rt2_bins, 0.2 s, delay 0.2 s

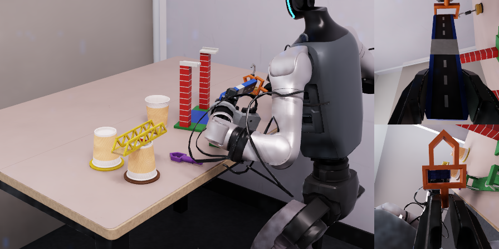R 166 -86 115, 36 93 10, 32 -2 -95, 9. L 190 68 128, 39 -91 16, 35 -1 -94, 36. Camera -489 1169 564, 55 -75 -37, -80 -60 1

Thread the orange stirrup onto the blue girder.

0 128 128 128 128 128 128 255 128 128 128 128 128 128 182
